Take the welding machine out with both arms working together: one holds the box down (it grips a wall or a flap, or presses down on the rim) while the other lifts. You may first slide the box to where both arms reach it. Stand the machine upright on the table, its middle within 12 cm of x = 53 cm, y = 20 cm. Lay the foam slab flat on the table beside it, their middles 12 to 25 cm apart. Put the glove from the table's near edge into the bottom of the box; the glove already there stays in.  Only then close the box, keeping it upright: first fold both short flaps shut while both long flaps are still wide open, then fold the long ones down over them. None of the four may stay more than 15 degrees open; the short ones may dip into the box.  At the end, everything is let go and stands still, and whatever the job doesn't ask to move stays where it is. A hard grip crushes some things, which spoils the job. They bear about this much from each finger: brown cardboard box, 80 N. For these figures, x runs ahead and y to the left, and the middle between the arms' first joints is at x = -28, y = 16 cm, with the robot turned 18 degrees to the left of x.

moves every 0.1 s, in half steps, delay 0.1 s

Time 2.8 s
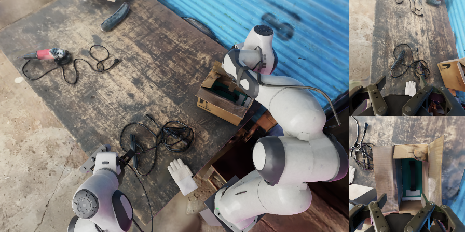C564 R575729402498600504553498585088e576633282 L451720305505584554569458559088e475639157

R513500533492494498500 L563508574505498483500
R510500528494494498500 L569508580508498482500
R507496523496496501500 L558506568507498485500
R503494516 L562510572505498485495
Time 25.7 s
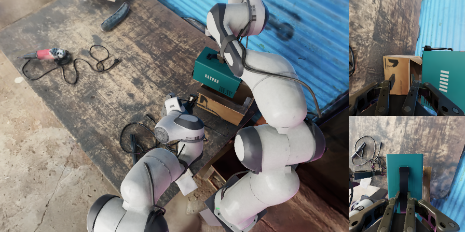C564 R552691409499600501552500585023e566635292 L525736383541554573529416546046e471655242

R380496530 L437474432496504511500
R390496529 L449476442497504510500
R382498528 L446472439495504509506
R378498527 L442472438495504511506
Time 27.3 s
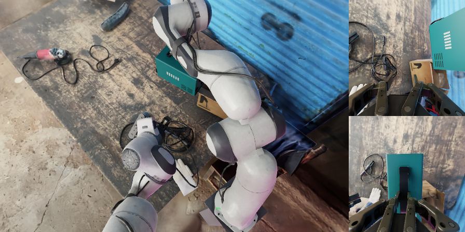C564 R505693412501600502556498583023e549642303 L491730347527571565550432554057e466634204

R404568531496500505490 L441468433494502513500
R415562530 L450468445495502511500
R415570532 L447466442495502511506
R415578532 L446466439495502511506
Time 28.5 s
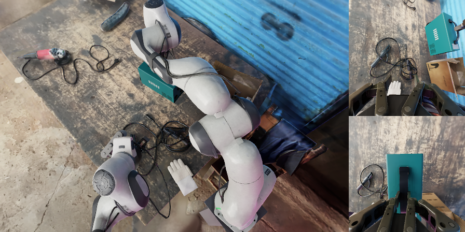C564 R481719418502600502558497581023e537651311 L465725321515580558562447558062e470634174

R430594529496502505490 L439462435495502515506
R433582525494502506490 L448462446496500513500
R429584526494502506490 L446460443496500513500
R427588525494502506490 L443460440496502513500
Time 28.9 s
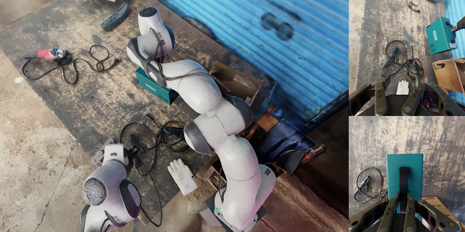C564 R476729420502600502559497581023e533656314 L457724312510583555565453559068e473636165

R425594527496502507490 L437460434495502515500
R433584525496500507490 L446462445498502514500
R438588523496500507490 L444460443497504516505
R441590521494502506490 L441460440497506518505
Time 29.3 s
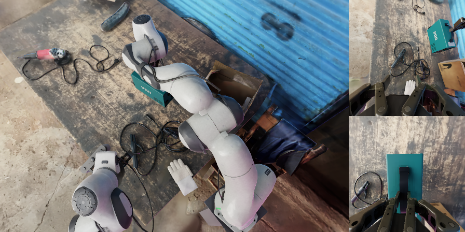C564 R469739422502600502560497580023e529662318 L449722303505585552567458561068e477640157

R442594519494502506490 L433458433496506520505
R448582517494502506490 L442460444497504516500
R451582516494500506490 L441460442497504516500
R455582515494500506490 L437460439497506518500
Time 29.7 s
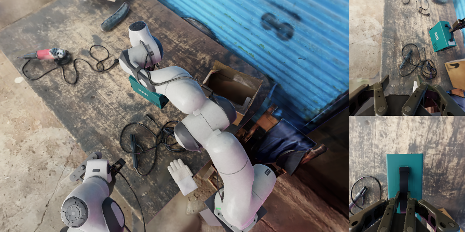C564 R463748423502600503560496580023e525668321 L440720295500587549570465562073e481644151

R458584514494502506490 L431458432496506520500
R465574512494502506490 L442460444497506516500
R470572509493502508490 L441460442499504516506
R475568507493500508490 L437460439497506518506
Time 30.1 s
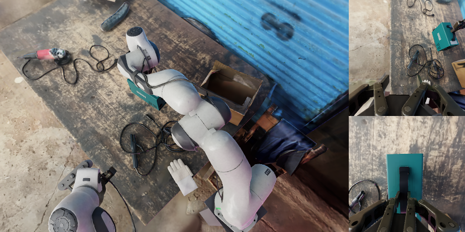C564 R459755425503600503560496580023e523672323 L432719286495588547572471562074e485648146

R477568506491500508490 L430458430496506520506
R480560504492500506490 L441460442497504518500
R482556503492500506490 L439458439497504518500
R482552503491502508490 L438460437496504520500
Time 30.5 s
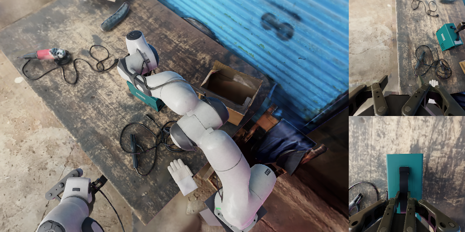C564 R458760425503600503560496580023e522675324 L423717277490589545575477562079e489652142

R484552503493502508490 L430458430496504520500
R485548502491502508490 L439460439497504518500
R487544500491502508490 L438460437497504518506
R488544498491502508490 L437458434496504520506
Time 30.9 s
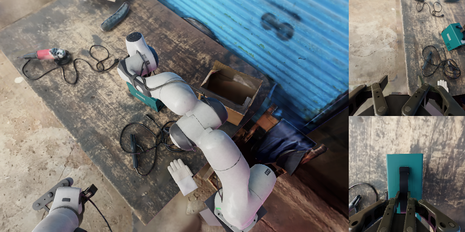C564 R458763426502600504560496580023e521676324 L415715269484589542576484563079e493655140

R487542500491502508490 L432458431496504520505
R489540501491502508490 L440460437497504518500
R490540499492502506490 L444462443497504516500
R490540499492502506490 L451464449495504515500
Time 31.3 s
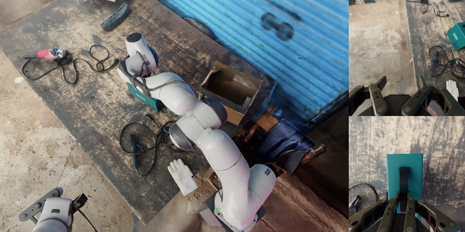C564 R457763426502600504560496580023e521677324 L406713261479589540578490562085e497658139

R490540499492502506490 L456464453496504513500e523518499
R490540499492502506490 L461466458496502513500
R490538499492502506490 L464466461496502513500
R488538498494500505490 L468466467496502511500
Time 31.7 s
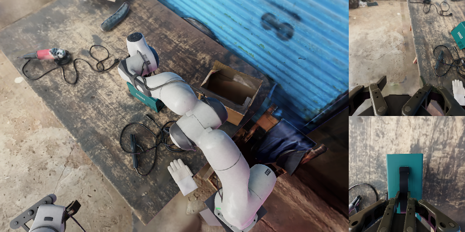C564 R458764426501600502561497579023e522677325 L401712256476589539578494562085e500660140

R486536498495498503490 L473466471499502510500
R484536497 L475466471499502510500
R483534495 L475466471499504510500
R483534495 L475466471497504510500
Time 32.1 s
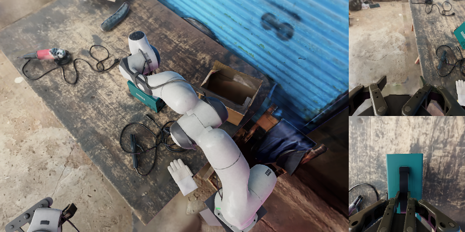C564 R458764426501600501562499579023e522678326 L399712253474589538578496562085e501660140

R483534495 L477468474497502510500
R483534495 L480468477498502508500
R483534495 L483470480500502508500
R483534495 L486468483500502508500
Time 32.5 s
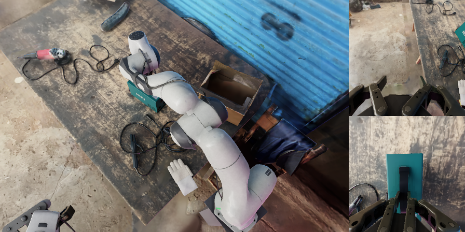C564 R458764426501600501562499579023e522678326 L397711251473589538579497562085e501660140

R483534495 L486468483500502508500
R483534495 L488470486500502508500
R483534495 L488470486498502508500
R483534495 L489472488
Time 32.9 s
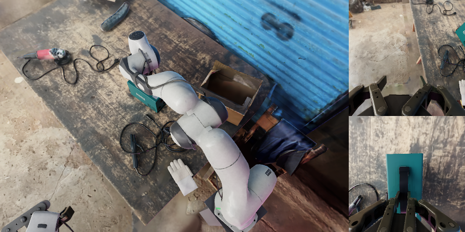C564 R458764426501600501562499579023e522678326 L397711251472588538579499561085e502661140

R483534495 L494478492
R483534495 L497486497
R483534495 L498496499
R483534495
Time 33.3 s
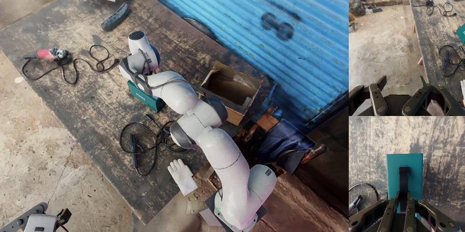C564 R458764426501600501562499579023e522678326 L396707249470588538579500561085e502662139

R483534495 L499504502
R483534495 L499502504
R483534495 L499502504
R483534495 L499502504
R483534495 L499502504
R483534495 L499502504
R483534495 L499502504
R483534495 L499502504
R483532495 L499502504
R483532495 L499502504
R485526493 L499502504
R487522494
R487510494499496504514
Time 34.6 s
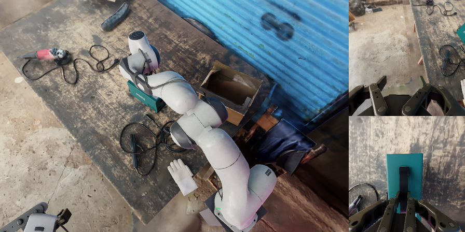C564 R458764426501600501562499579023e522678326 L396708249471588537579501561085e502662139

R490498493499496504514
R498472493499498502524
R509450492499500502519
R550444482494508498512
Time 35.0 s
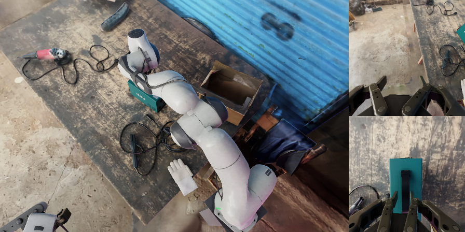C564 R456759428498600504561498579040e523677326 L396708249471588537579501561085e502661140

R587450475491516495500
R615470475490520493500
R627490468490522493500
R630506461488524492500
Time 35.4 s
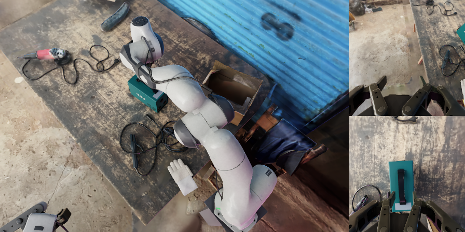C564 R462743431496600506566498575049e526671324 L396708249471588537579501561085e502661140

R602526454488518492500
R600528454490518493500
R602528456492520491500
R613524460492522491500
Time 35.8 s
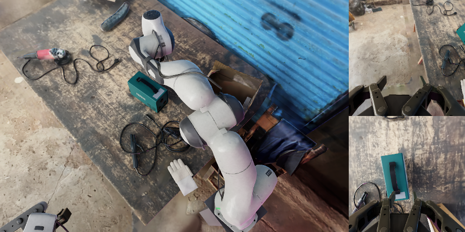C564 R474737431496600505573499568049e531663321 L396708249471588537579501561085e502661140

R599528459492518491500
R600524460492518491500
R605522459494520492500
R614520462495522490500
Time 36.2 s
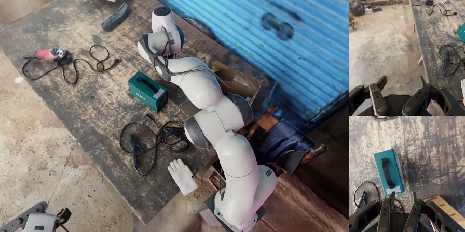C564 R485733432497600505579499561049e535657318 L396708249471588537579501561085e502661140

R600526462495516490500
R603524459495516490500
R605524459495518490500
R615522460495520490500
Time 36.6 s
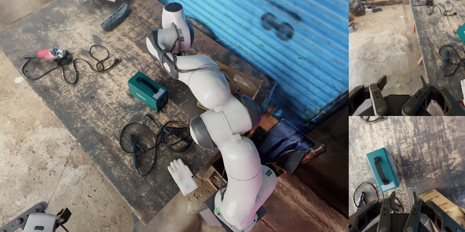C564 R495728432497600507585499553049e539653315 L396707250471588537579501561085e502661140

R599528459492516491500
R601526458492516491500
R605526457493518489500
R614524456493522489500
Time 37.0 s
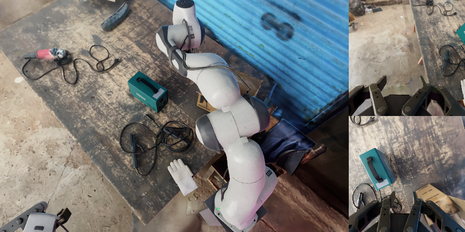C564 R507723433498600508589498545049e544649312 L396707250471588537579501561085e502661140

R591530455492516491500
R596534448493520489500
R601538444495522488500
R604540442495524488500
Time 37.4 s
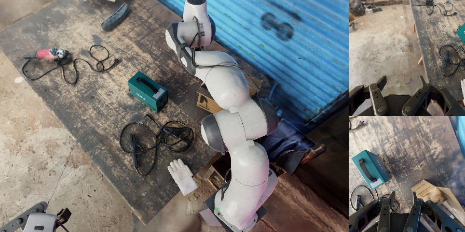C564 R518719433500600509593497535049e547646310 L396707250471588537579501561085e502661140

R608546435495528488500
R612550430498532487500
R602554427498530487500
R598560422498530487493
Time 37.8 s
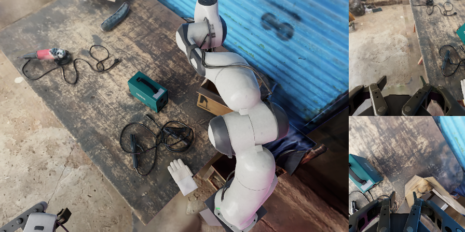C564 R533718431505599511598493519049e552642305 L396707250471588537579501561085e502661140

R596562419498530487493
R588562420498528487493
R590562419500530487500
R591562417500530487500
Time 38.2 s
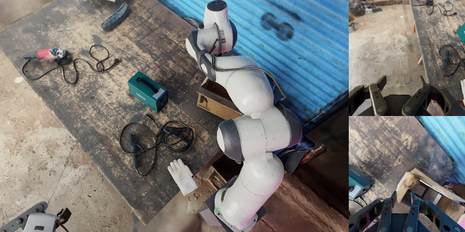C564 R546718427512598513599488501041e558639300 L396708250471588537579501561085e502661140

R584562419499526489500
R584562419499526489495
R586562418499528489495
R577562421499526489495
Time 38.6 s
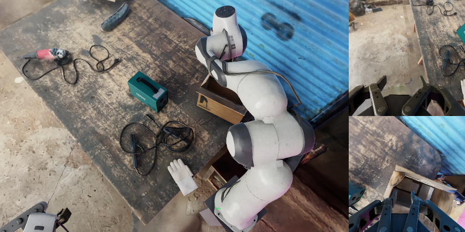C564 R560719423519597513597483482039e563636295 L396708250471588537579501561085e502661140

R579562420499526489500
R581562421499528489500
R576562425499524491500
R576572425498522487500
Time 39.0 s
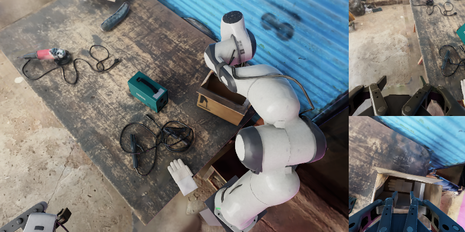C564 R573720419526596512591480464036e568635291 L396708250471588537579501561085e502661140

R576584425497518482500
R559586431497512482500
R550602434494506479495
R545614436489500474495
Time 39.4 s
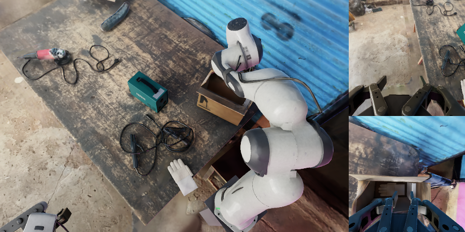C564 R585723415535593511584474452036e570634289 L396708250471588537579501561085e502661140

R538616439487496473495
R536628444486494471500
R536636451485492468500
R535640454485490468500
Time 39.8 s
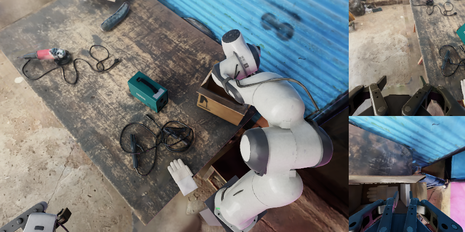C564 R591732411545589509579464450031e570635290 L396708250471588537579501561085e502661140

R533644456484490470500
R531640455485490474500
R529630455486492479500
R522606457488492486500
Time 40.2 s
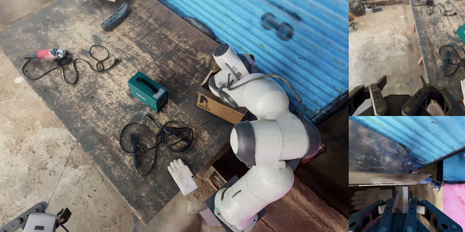C564 R595746410556583507575454452031e565637296 L396708250471588537579501561085e502661140

R518594455488492490500
R516586455490492493500
R515582452489492495500
R515580450489492495500
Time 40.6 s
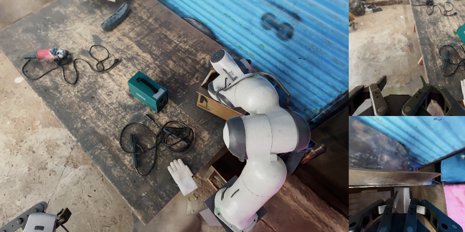C564 R596753410558581506573451453031e561638300 L396708250471588537579501561085e502661140

R513578452489492495500
R511572451489492495500
R511572451489494495500
R512572449489494495500
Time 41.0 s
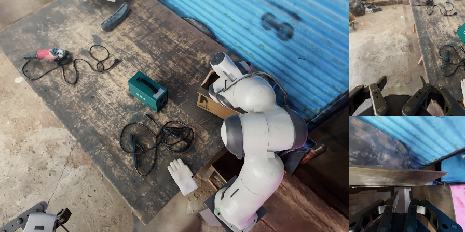C564 R597756410559581506573451453031e560639302 L396708250471588537579501561085e502661140

R512572449489494495500e500506513
R512568449489492495500e503504511
R509564450489492496500
R505558449489492496500
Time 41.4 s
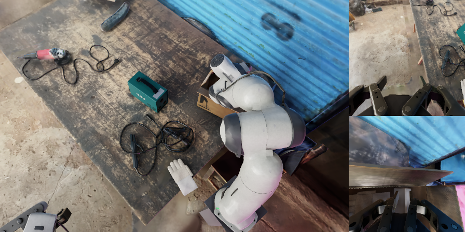C564 R598759410559580506573450453031e560640303 L396708250471588537579501561085e502661140

R503556451489492496500
R501554450489492496500
R501554450489492496500
R502550453490494497500
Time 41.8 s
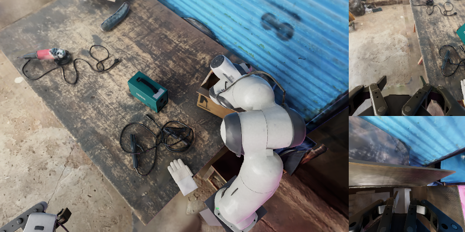C564 R598760409560580506573449454031e560640304 L396708250471588537579501561085e502661140

R504540461492496498500
R503524476
R502508488
hold
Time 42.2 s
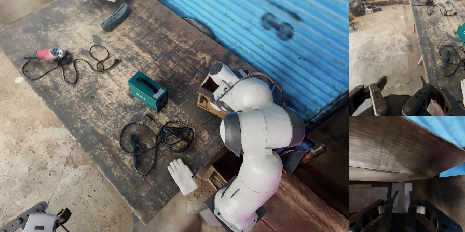C564 R599766403560580504573447458031e560640304 L396708250471588537579501561085e502661140

R499494502
R499494502
R499494502
R499494502
R499494502
R499494502
R499494502
R499494502
R500496500
hold
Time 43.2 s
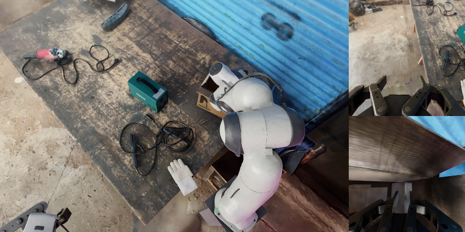C564 R599766404560579505573447458031e560640304 L396708250471588537579500561085e502661140

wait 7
R503502497
R506504495
R506514494
R507522492
R504532493
R504540495
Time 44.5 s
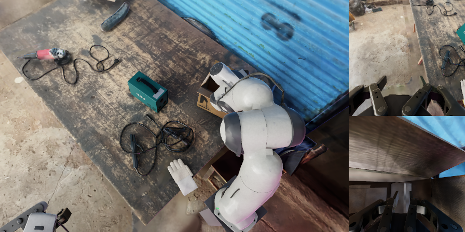C564 R599766403561579504573447458031e560640304 L396708250471588537579500561085e502661140

R501542498
R501542503
R501538504
R502532507
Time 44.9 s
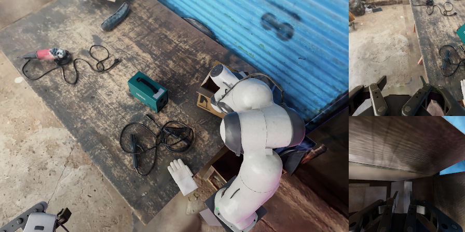C564 R599768402560580504573447458031e560640304 L396708250471588537579500561085e502661140

R502528507
R502526507
R497526510
R495526511
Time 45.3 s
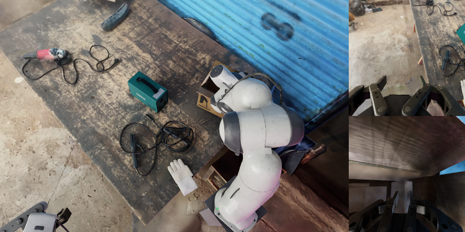C564 R599769402560580504573447458031e559641305 L396708250471588537579500561085e502661140

R487524515
R481518519
R473516525
R468516528
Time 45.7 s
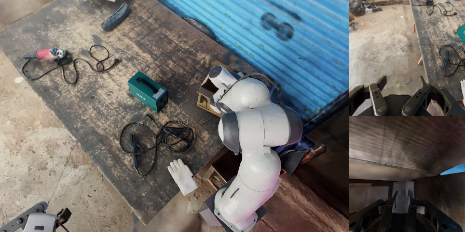C564 R598770403560580505574447458031e559641305 L396708250471588537579500561085e502661140

R464516529
R463516530
R472516523498506499500
R478514518496506499500
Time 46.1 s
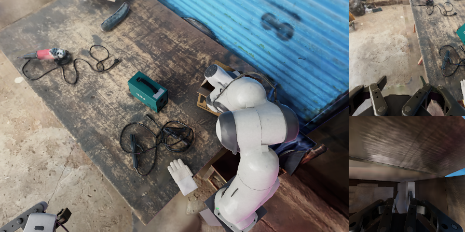C564 R593770406560580507575448459031e557642307 L396708250471588537579500561085e502662139

R481512515496506499500
R486508510492506491500
R489504507487506481500
R496506505488504484515
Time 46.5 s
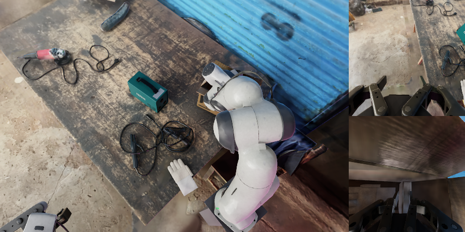C564 R591770407561579506573446459031e556643308 L396708250471588537579500561085e502662139

R501510504491504489515
R503512503494504494514
R511512499495504496513
R513510498497504497510
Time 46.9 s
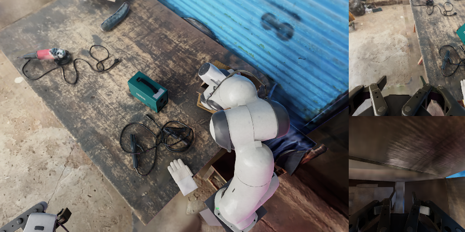C564 R591770407565576503570441460046e553644310 L396708250471588537579500561085e502662139

R516510497497504497510
R515510498
R511510497
R509510499
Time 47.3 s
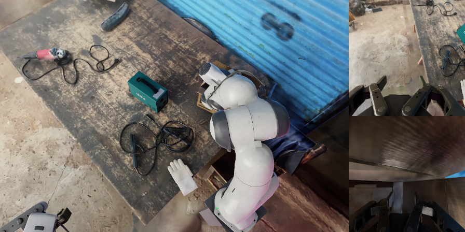C564 R592770407565576503570441460056e553644310 L396708250471588537579500561085e502662139

R507510498
R507510498
R507510498
R504510499
R502508501
R497504503
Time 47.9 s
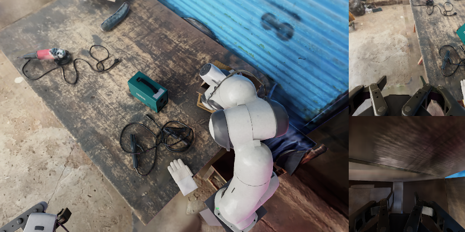C564 R594771406566575501569440460056e553645311 L396708250471588537579500561085e502662139

R494500505
R492498504
R495498503
hold
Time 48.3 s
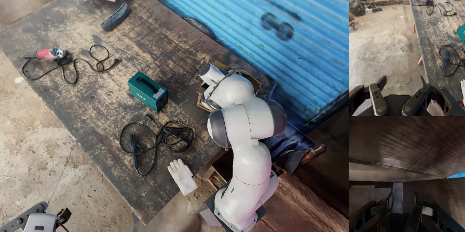C564 R593771407566575501569440459056e552646311 L396708250471588537579500561085e502662139

hold
hold
hold
hold
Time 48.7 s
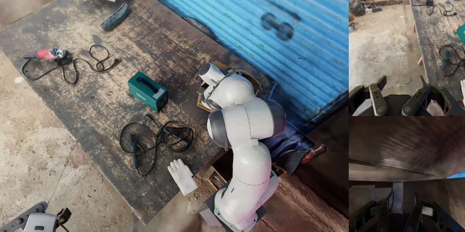C564 R593771407566575501569440460056e552646311 L396708250471588537579500561085e502662139

hold
R498504499502500507500
R497510501507500513500
R495518503512498521500
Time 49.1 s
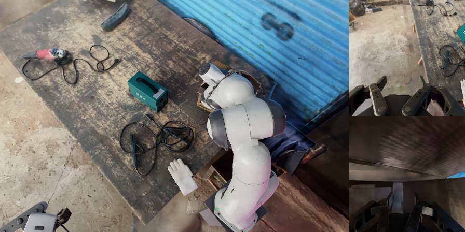C564 R593771407566575501569440459056e552646311 L396708250471588537579500561085e502662139

R493528502518498529500
R494530494518498531500
R493524487516500530500
R491512482510500522460
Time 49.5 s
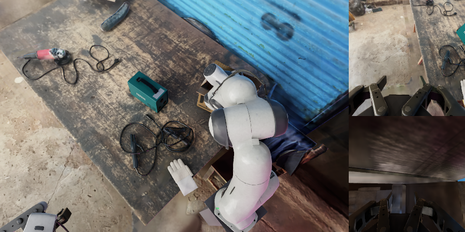C564 R593775410559581506574449456056e553646312 L396708250471588537579500561085e502662139

R487500481507500517460
R483494482504498514460
R483492482505498512460
R484492483505498512474
